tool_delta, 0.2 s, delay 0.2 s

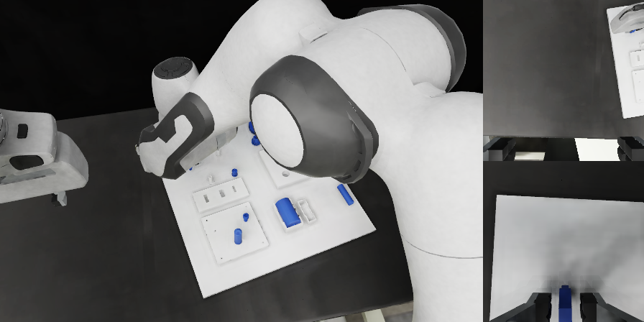R -117 769 546, 0 100 -1, 90 0 43, 23. L -297 498 281, 2 100 -1, 97 -2 23, 78. Camera 796, 0 81 58, 100 0 0

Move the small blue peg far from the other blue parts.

R500500500500501501477
